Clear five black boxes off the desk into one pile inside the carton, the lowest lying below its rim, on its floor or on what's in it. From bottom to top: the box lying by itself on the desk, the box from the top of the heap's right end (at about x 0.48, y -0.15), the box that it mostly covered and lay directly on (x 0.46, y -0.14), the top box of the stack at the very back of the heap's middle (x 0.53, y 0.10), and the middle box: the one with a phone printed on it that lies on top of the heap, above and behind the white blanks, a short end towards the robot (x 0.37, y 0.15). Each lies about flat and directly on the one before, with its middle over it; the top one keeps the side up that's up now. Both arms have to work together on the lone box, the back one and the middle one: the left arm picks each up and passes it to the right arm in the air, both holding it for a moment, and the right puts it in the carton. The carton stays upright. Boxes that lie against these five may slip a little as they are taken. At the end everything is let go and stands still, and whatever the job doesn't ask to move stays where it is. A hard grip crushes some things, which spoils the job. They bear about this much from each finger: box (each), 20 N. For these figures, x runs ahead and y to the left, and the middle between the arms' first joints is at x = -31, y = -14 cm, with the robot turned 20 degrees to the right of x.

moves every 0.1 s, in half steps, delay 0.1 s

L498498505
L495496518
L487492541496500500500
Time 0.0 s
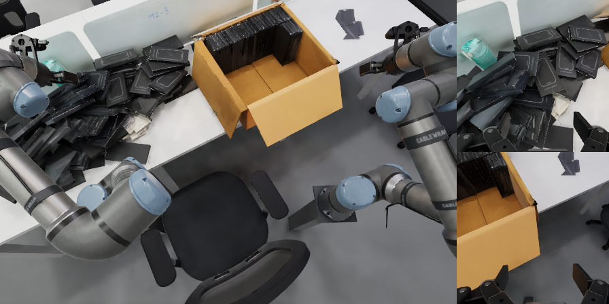C568 R623679399498589545600499505088 L356678391500589545600498503088

L479488568493502499500
L475488603490502498500
L475492638488502497500
L480504675488502497500
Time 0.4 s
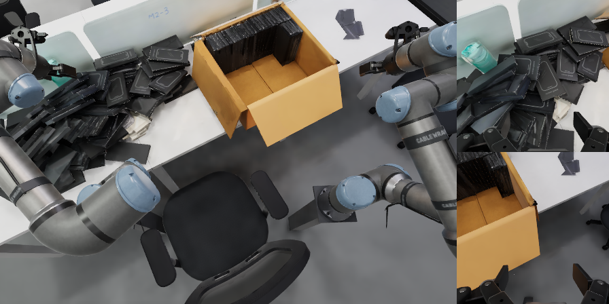C568 R623679399498589545600499505088 L354677400501591542600497503088

L492520713487502499500
L513544745485502500500
L516540698489502500500
L541562718488502503500
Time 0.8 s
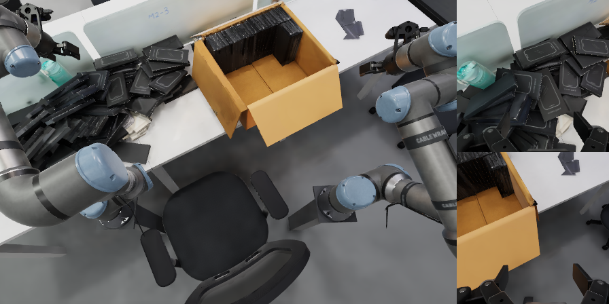C568 R623679399498589545600499505088 L353680425502593537600497502088

L568588736489502505500
L562576691491502504500
L593602713491502504500
L624630725492502506500
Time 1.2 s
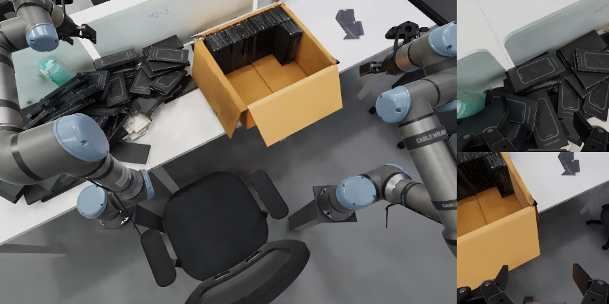C568 R623679399498589545600499505088 L360688450501595533600498501088

L607608680495502504500
L638636691496502506500
L607604636
L639630649496502506500
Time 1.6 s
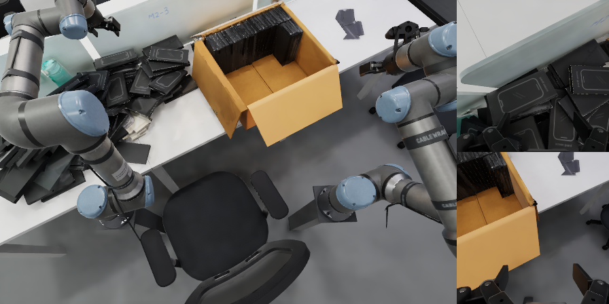C568 R623679399498589545600499505088 L374703473500595530600500500088

L666652650496502506500
L640626620
L659644618
L664648605498500505500
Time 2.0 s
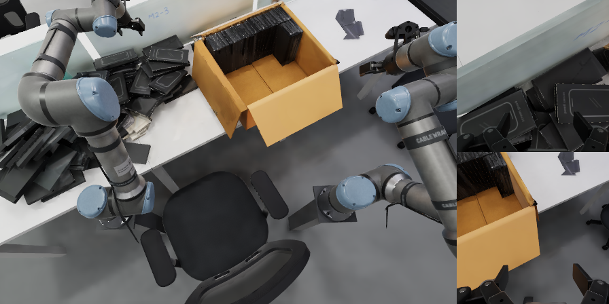C568 R623679399498589545600499505088 L391719489498596529600502500088

L666650596
L654638579501500506500
L621610556
L581574537
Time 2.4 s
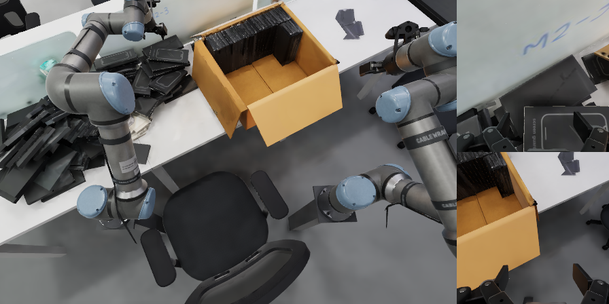C568 R623679399498589545600499505088 L410736500496596528600505500088

L548544520
L526524510
L513512505
L506506504
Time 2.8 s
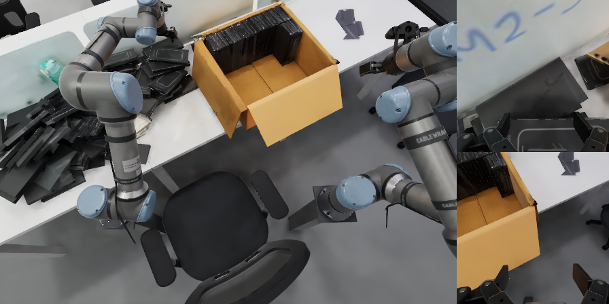C568 R623679399498589545600499505088 L416741502495596529600505500088

L503502503
hold
hold
hold
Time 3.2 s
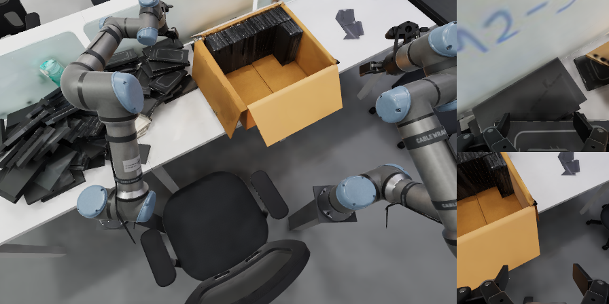C568 R623679399498589545600499505088 L416741503495596529600506500088

hold
L496506502500500500478
L495512504500502500478
L495520509500502500460
L494526511499502498460
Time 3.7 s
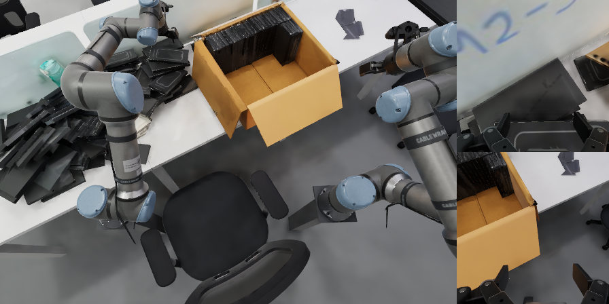C568 R623679399498589545600499505088 L416742503495596529600506499079

L495534509499502498464
L495536509499500498477
L496532506500500500485
L496528502500500500495
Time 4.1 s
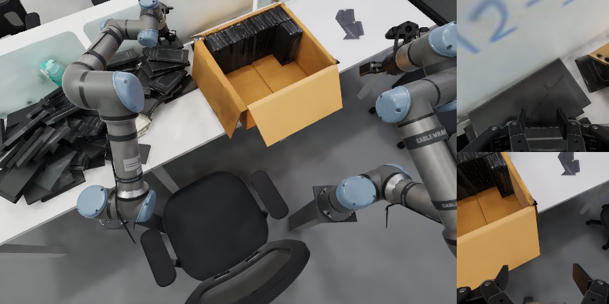C568 R623679399498589545600499505088 L416746504496596529600505499045

L498520495498498501500
L500514489500496500500
L501508478501492502500
L503502468501490502500
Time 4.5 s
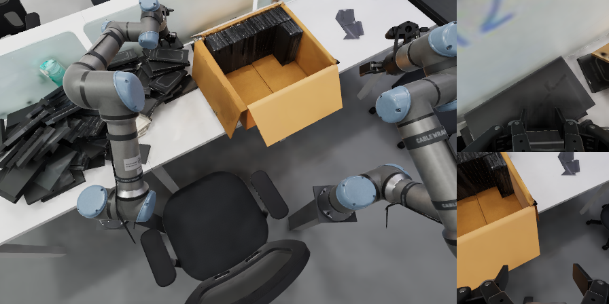C568 R623679399498589545600499505088 L416748504495596528600505500043

L507494460503488501500
L507490456503486501500
L508490453503486501500
L507488451503486501500
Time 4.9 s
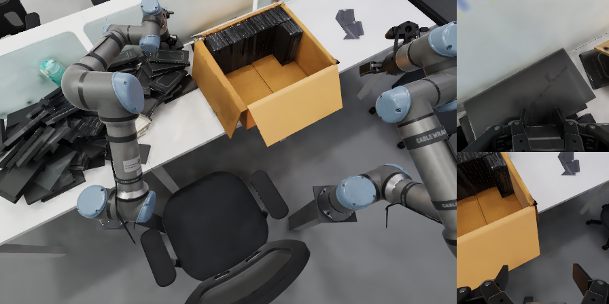C568 R623679399498589545600499505088 L416748499493596529600506505043

L507486451503486501500
L507484451503486501500
L506486463503490501500
L504486474501492502500
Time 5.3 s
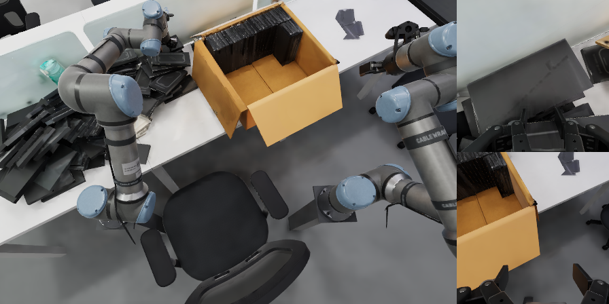C568 R623679399498589545600499505088 L417747493491595529599506511043

L503472486
L502456495
L509438476
L517422460
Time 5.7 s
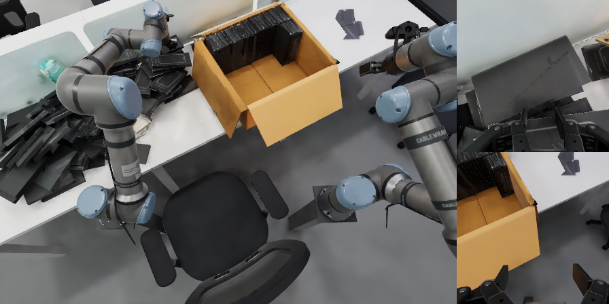C568 R623679399498589545600499505088 L417744492490595529599507513043

L532410423
L542400392
L552396368
L542418392
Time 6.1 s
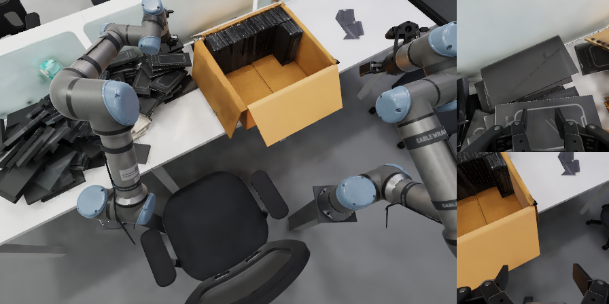C568 R623679399498589545600499505088 L421733482490595529599507513043

L544416387
L546414380
L551404367
L555396356
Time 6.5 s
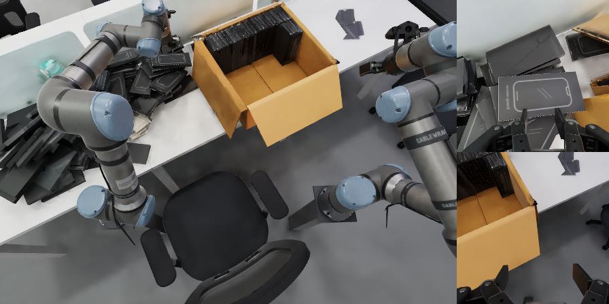C568 R623679399498589545600499505088 L427723468489595529599507513043

L542418386
L545416382
L546414380
L551406367
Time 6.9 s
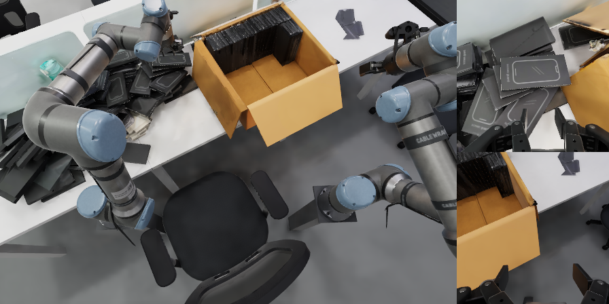C568 R623679399498589545600499505088 L433712454489595529599507513043

L555398356
L542420386
L543418383
L545414378
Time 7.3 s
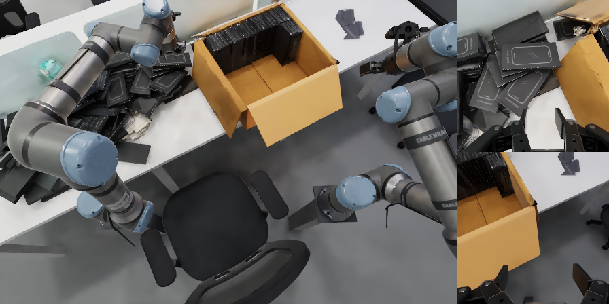C568 R623679399498589545600499505088 L439701439489595529599507513043

L550406365
L540424391
L527446423
L516466456
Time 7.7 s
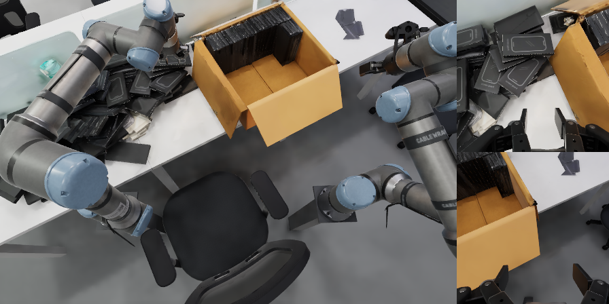C568 R623679399498589545600499505088 L444691425489595529599507513043

L507482477
L502490490
hold
L498502505
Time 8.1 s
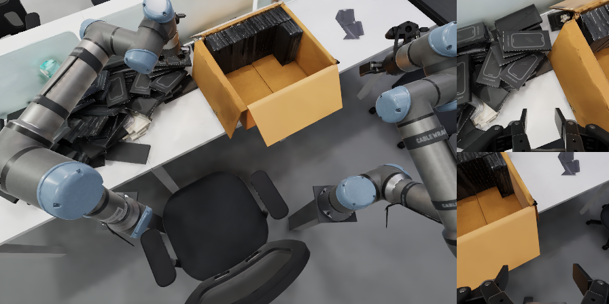C568 R623679399498589545600499505088 L446688421489595529599507513043

L497506508
L498506510
L497506508
L499506507
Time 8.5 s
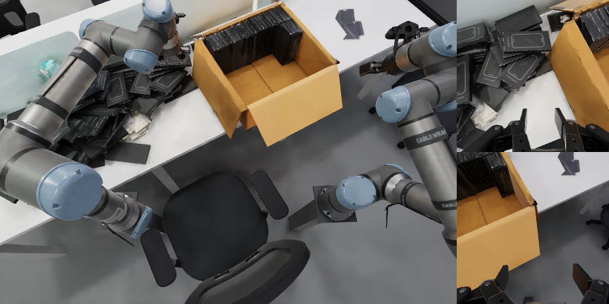C568 R623679399498589545600499505088 L445688421490595529599507513043

L500506504
L500504500
hold
hold
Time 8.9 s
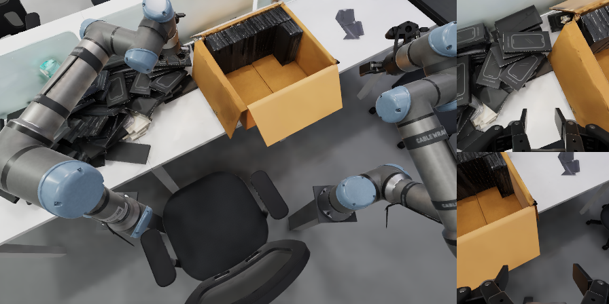C568 R623679399498589545600499505088 L445689422490595529599507513043

hold
L492506497
L472526495496504502500
L441556489492506501500
L401592478488508503500
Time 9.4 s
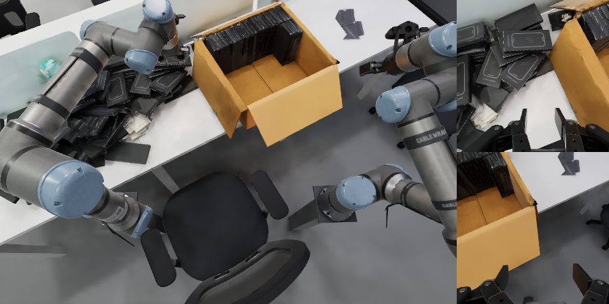C568 R623679399498589545600499505088 L443691422489595528599508512043

L366632463482512504500
L337666440477514503500
L316696414475516502500
L356656425480512500500
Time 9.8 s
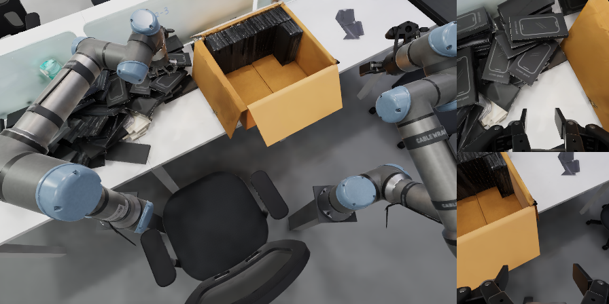C568 R623679399498589545600499505088 L427708417489597521599510506043

L354670405480514498500
L358682381479516496500
L389644400483512496500
L389660376482514495500
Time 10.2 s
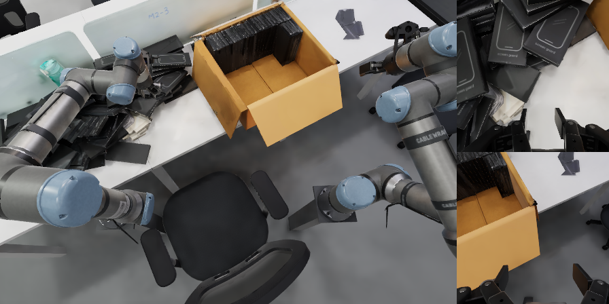C568 R623679399498589545600499505088 L409730405491599512600509500043

L399668359482514493500
L405678338483516490500
L432640368485512491500
L444634367487512490500
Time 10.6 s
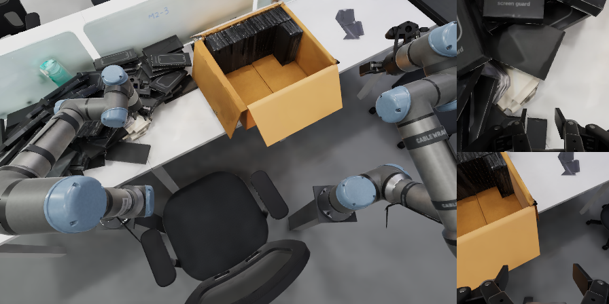C568 R623679399498589545600499505088 L396750388494600505600506493043

L461620375489510490500
L470608386492510491500
L482586408494508492500
L488556438498506495500
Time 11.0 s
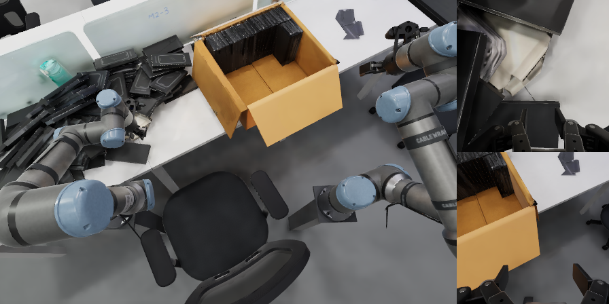C568 R623679399498589545600499505088 L392764374499600501599502489043

L495532463
L496516482
L499506492
hold
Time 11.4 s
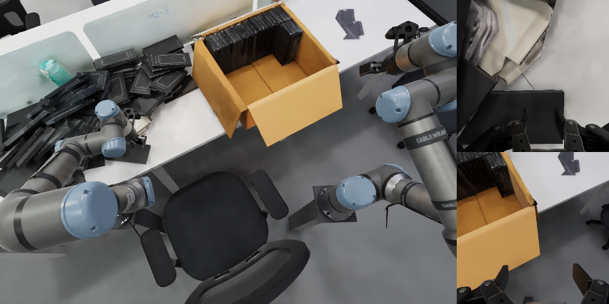C568 R623679399498589545600499505088 L391768369500600500599500487043

hold
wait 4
L500506500
L500510500
L500516500
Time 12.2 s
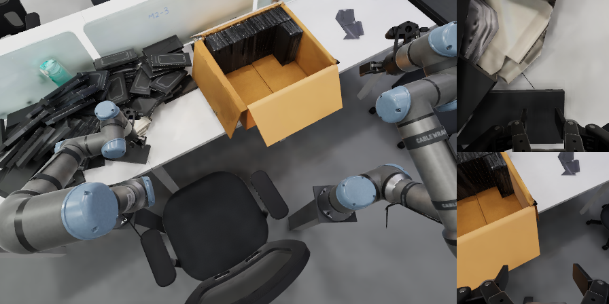C568 R623679399498589545600499505088 L391768369500600501599500487043

L499518498
L499518498
L501518497
L501516497
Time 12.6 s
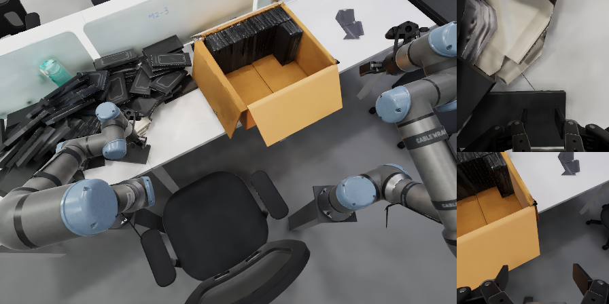C568 R623679399498589545600499505088 L391770369500600501599500487043

L502516499
L502514499
L502514499
L501512497
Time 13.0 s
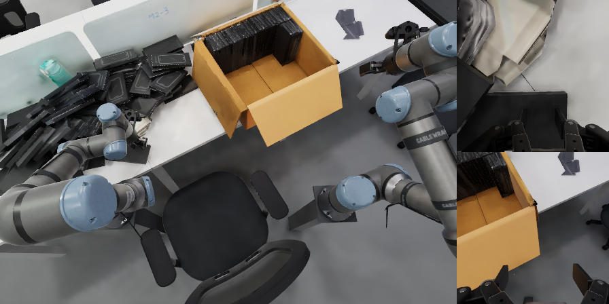C568 R623679399498589545600499505088 L391771369500600501599500487043

L501510497
L501510497
L501510497
L499510498
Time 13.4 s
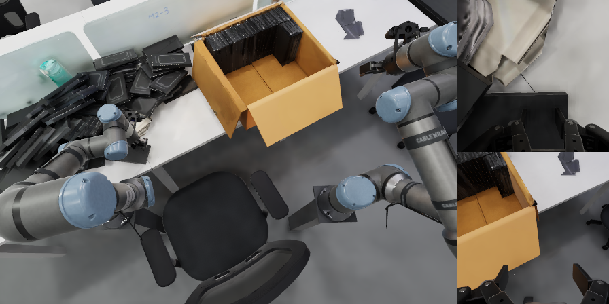C568 R623679399498589545600499505088 L391772369500600501599500487043

L500510500
L500510500
L500510500497498499500
L501510497
